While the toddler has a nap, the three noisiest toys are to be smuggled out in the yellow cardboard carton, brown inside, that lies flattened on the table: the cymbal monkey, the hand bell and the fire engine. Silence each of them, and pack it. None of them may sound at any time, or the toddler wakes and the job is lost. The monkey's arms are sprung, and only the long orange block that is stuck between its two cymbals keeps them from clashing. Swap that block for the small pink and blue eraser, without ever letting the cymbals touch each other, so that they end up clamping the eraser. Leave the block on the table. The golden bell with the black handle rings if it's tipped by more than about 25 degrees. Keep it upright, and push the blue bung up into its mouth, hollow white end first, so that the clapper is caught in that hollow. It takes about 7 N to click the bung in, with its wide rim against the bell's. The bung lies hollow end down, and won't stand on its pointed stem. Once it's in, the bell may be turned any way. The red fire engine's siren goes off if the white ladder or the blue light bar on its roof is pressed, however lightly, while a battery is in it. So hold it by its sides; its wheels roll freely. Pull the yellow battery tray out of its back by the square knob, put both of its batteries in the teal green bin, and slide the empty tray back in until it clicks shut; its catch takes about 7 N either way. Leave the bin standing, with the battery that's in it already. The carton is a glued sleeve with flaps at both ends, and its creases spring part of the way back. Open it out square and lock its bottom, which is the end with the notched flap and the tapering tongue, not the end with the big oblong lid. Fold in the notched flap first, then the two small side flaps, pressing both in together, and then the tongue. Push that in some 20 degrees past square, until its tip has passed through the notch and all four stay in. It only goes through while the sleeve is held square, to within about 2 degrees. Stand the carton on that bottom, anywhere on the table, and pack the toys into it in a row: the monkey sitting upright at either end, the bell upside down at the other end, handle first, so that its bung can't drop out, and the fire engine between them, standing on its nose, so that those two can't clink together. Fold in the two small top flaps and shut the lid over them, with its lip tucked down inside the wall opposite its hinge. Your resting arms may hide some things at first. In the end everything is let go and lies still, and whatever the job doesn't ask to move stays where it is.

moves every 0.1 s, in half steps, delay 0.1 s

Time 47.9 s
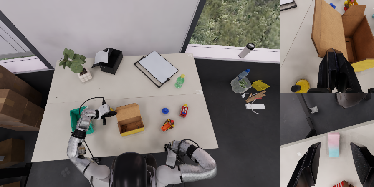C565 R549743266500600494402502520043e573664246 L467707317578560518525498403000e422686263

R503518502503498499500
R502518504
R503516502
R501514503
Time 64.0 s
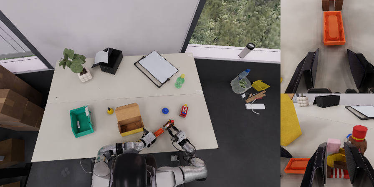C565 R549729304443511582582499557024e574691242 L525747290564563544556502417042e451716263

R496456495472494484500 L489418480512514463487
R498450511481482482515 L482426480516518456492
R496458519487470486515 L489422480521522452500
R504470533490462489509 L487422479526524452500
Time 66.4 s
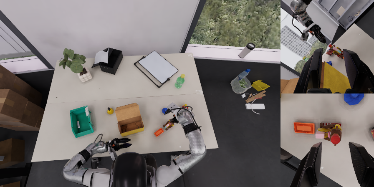C565 R554718310484598509578507562039e565664265 L489710276598492516516579440030e417697243

R503494495495506488500 L470454496550498506500
R502494504 L471454497549498508500
R498494508 L473456496548496509500
R498494508 L483462497535500504500
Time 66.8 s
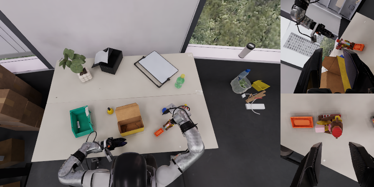C565 R555718307492600505581504559039e563663267 L483706277598496520512592463030e414691239

R498494508 L486464496530500504500e496486484
R496494507 L486466496529500506500e496486484
R496494507 L484466495529500506500
R497496505 L493470496523504504500
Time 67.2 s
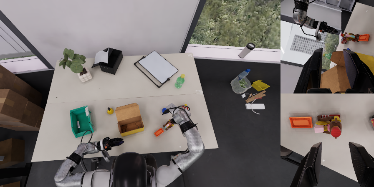C565 R555718308493600506581503559039e563663267 L479703278597498524507597479030e413688236

R498498503 L494474494520504502500
L492476493517502503500
L490476494519500507500
L490472497522500506500
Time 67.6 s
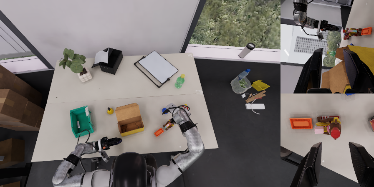C565 R555717308493600506581502559039e563663267 L477701278596500527503599488030e413685234

L493472496520502505500
L497476494513504501500
L502482492507506500500
L502486492504506498500
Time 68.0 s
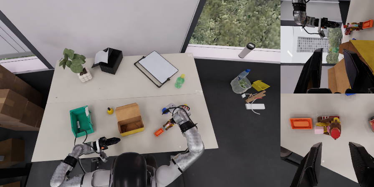C565 R555717308493600506581502559039e563663267 L475699279596502529499600496030e412683232

L503488490504508498500
L503486490504508498500
L504490493501506498500
L502494497
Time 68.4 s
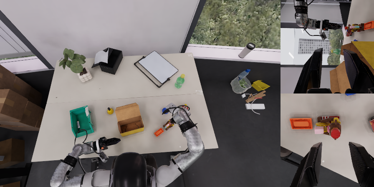C565 R555717308493600506581502559039e563663267 L475698278596501527499600498030e412683232

L501496498
hold
hold
hold
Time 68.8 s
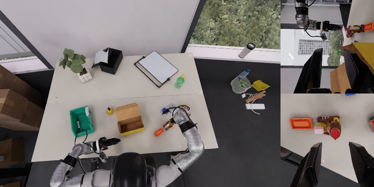C565 R555717308493600506581502559039e563663267 L476698278597501526500600497030e412683232

hold
R500516500
R501530503
R499532502
R495528501
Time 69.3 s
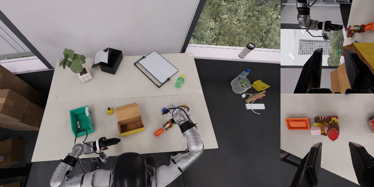C565 R556720309494600507581501559039e563664267 L476697278597501526500600497030e412683232

R497524501
R496522500
R496520500
R496518500
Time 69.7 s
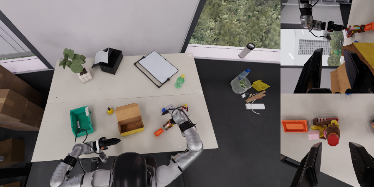C565 R556724309494600507581501559039e563666268 L476697278597501526500600497030e412683232

R497516498
R497514498
R497514498
R497510498499500502460
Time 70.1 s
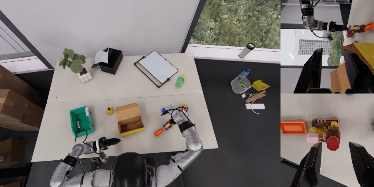C565 R556727310494600507580501559039e563668268 L476697278597501526500600497030e412683232

R498506496499500502460
R498504496499500502475
R498504496499500502484
R498504496499500502484
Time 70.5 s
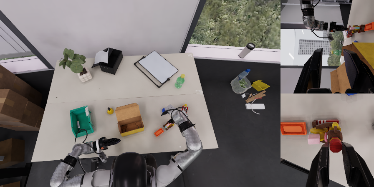C565 R555727310494600507580501559017e563668268 L476697278597501526500600497030e412683232

R498504496499500502484
R499504497
R499504497
R499504497
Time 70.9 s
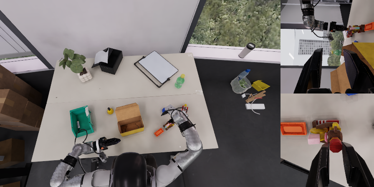C565 R555727310493599507580501559017e563668268 L476697278597501526500600497030e412683232

R499502497
R499502497
R499502497
R499502497
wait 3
R497472498
R494440499500496500490
R474412501503484506490
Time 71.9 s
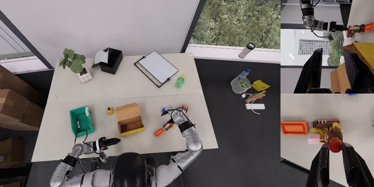C565 R554726309492600505580503560017e563667268 L476697278597501526500600497030e412683232

R460398513512474507490
R446400510516466512490
R436404507519464516490
R436408507524464519490
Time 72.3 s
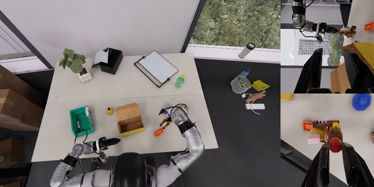C565 R546710309484598508569506572017e562660266 L476697278597501526500600497030e412683232

R431410506526464520490
R427410506529466522490
R423408506530466524490
R417412503528466528490
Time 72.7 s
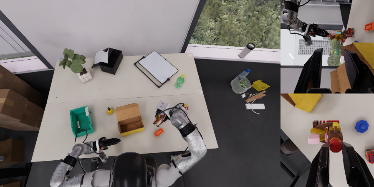C565 R535698309471595515553503585017e562655264 L476697278597501526500600497030e412683232

R409412500528462528490
R408424499524464523490
R406434498520464517490
R419446499518470513490
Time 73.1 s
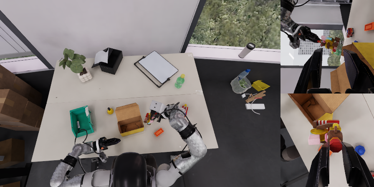C565 R521687309456588517534499594017e560653264 L476697278597501526500600497030e412683232

R424460499515470506490
R421472500514468499490
R432478502513472498490
R440490504512472491490
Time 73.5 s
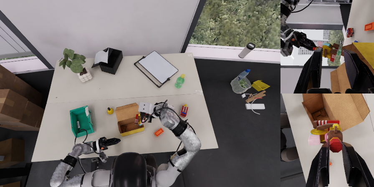C565 R507685307452587510515497599017e554652269 L476697278597501526500600497030e412683232

R445498507510472483490
R464496509511480485490
R474502508507482481490
R482506515509484477490
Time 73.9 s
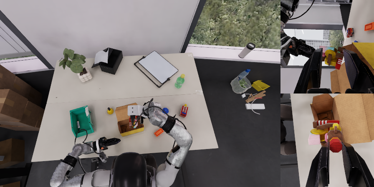C565 R498688306459591502497496600017e546651274 L476697278597501526500600497030e412683232

R485502514508486482490
R492500514506488482490
R493500517507488481490
R490500513505486480490
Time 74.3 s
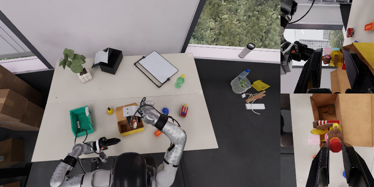C565 R495693307471596497486498599017e540651276 L476697278597501526500600497030e412683232

R496494514505492487490
R498490515507496488490
R497492512507494488490
R496494511505492487490
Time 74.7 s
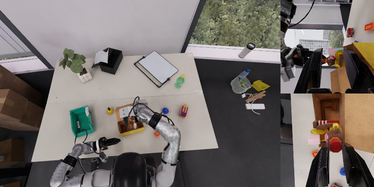C565 R494696307481598494478502598017e533651278 L476697278597501526500600497030e412683232

R496494514505492487490e467484492
R496492514505492487490e467482490
R498490511504498493490
R502486508
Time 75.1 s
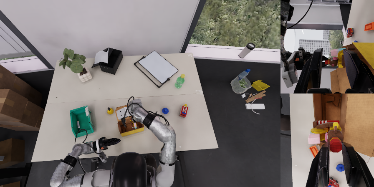C565 R493698307490599493471504596017e528650278 L476697278597501526500600497030e412683232

R502480508506504501490
R500480507506502501490
R499480509508502502490
R499480509508502502490
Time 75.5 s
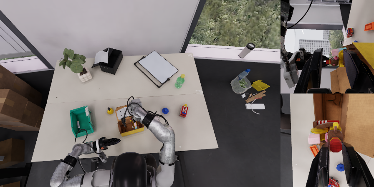C565 R493698308491599492471505596017e528650277 L476697278597501526500600497030e412683232

R500484507505502503490
R501490505
R501494503
hold
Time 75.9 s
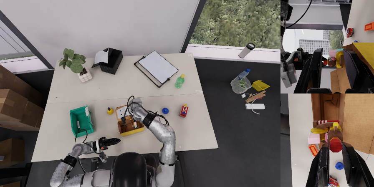C565 R493696308490599495472503596017e528650277 L476697278597501526500600497030e412683232

hold
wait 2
R503526502
R509552505
R510572503
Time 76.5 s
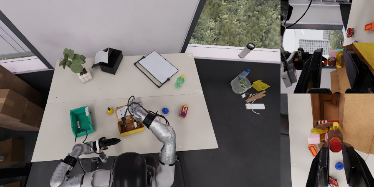C565 R493698309490599495472502596017e528650277 L476697278597501526500600497030e412683232

R506576501
R509574501
R511568502
R509550501
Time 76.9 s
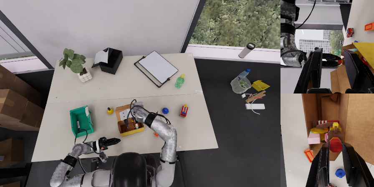C565 R495710309490599495472502596017e531655280 L476697278597501526500600497030e412683232

R509540501
R511536502
R513536501
R510530499
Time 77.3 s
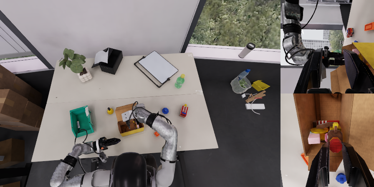C565 R497717310489599495473502596017e533659281 L476697278597501526500600497030e412683232

R507524500
R504518500
R504518500
R504518500
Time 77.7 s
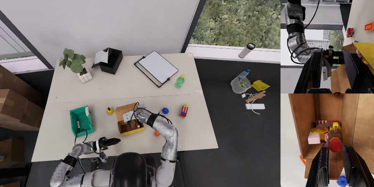C565 R498721310489599494473503596017e534661282 L476697278597501526500600497030e412683232

R504514500
R504514500
R504518500
R504516500
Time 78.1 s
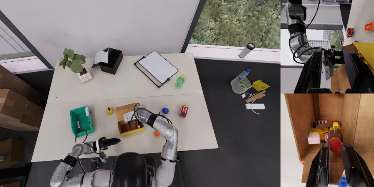C565 R499722310489599494473503596017e534662282 L476697278597501526500600497030e412683232

R503510499
R503504499
R501504498
R501506498
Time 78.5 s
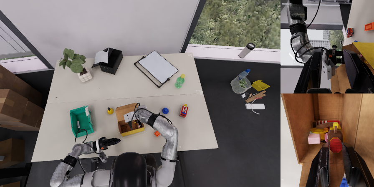C565 R499723310489599494473503596017e535662282 L476697278597501526500600497030e412683232

R501506498
R501504498
hold
hold
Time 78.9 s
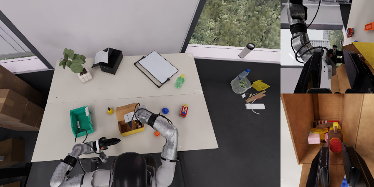C565 R499724310489599494472503596017e535662282 L476697278597501526500600497030e412683232

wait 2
R500500500500498500514
R500500500500498500509
R500500500500500500506
hold
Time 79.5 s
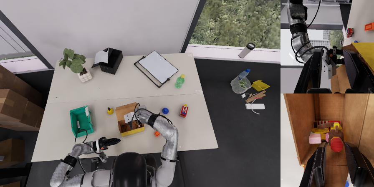C565 R499724310489599494471503596025e535663282 L476697278597501526500600497030e412683232

hold
hold
R497458498
R494414494
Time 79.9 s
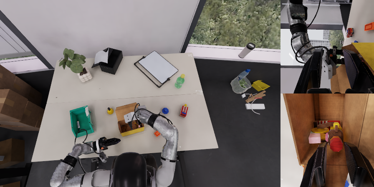C565 R499723310490599494472503596025e535661282 L476697278597501526500600497030e412683232

R492394486500502500500
R492402479
R512438488502516504540
R531468499508526507540
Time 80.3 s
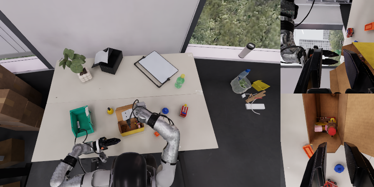C565 R498706310490600499473498596031e535653278 L476697278597501526500600497030e412683232

R550496510512534507536
R554506515515536506517
R556514519519538507506
R557520517519538507500
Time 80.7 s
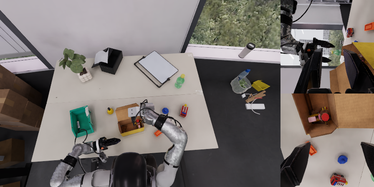C565 R507703313487598512494487599074e542651275 L476697278597501526500600497030e412683232

R552524514518536508500
R551524516518538508500
R549528515518536508500
R547528514519536511500
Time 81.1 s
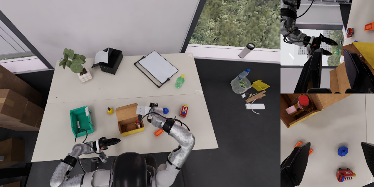C565 R518706318488595528518474595074e551654273 L476697278597501526500600497030e412683232

R547528514521536512500
R543528514521534512500
R539528513521532515500
R540528514521534515500
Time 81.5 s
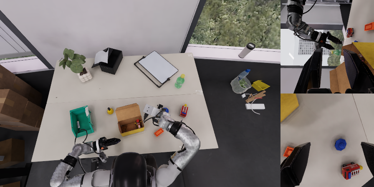C565 R528712321491590544542464583074e558659270 L476697278597501526500600497030e412683232

R536526514523532516500e535544479
R534524513523530516500e532542477
R538522511525532517500
R533514515528532519500
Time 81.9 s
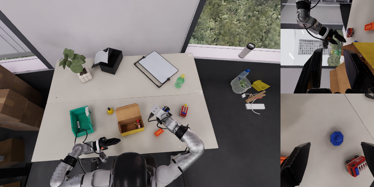C565 R538718323496583556561457567074e565667266 L476697278597501526500600497030e412683232

R533518510526532520500
R532518509526532520500
R533518508526532520500
R533518508527532521500
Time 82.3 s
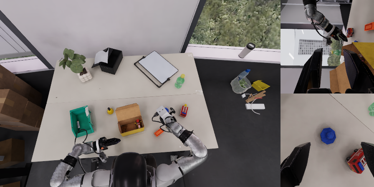C565 R546722325503573568577455545074e569671260 L476697278597501526500600497030e412683232

R535516504526532522500
R536514502526534522500
R538512502525534524500
R539512500525532524500
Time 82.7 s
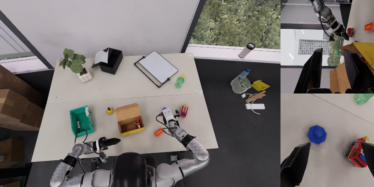C565 R554726326512563577589458520074e572675256 L476697278597501526500600497030e412683232

R544512496523532525500
R547512495524534526500
R549512492523534528500
R549510492523534528500
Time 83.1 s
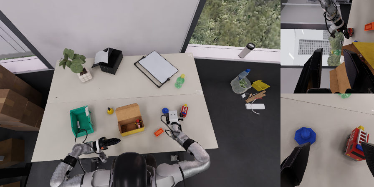C565 R562729325520554582595470497074e573678253 L476697278597501526500600497030e412683232

R529504494515520518500
R526504495513518517500
R526508492512518519500
R530512488511520520500
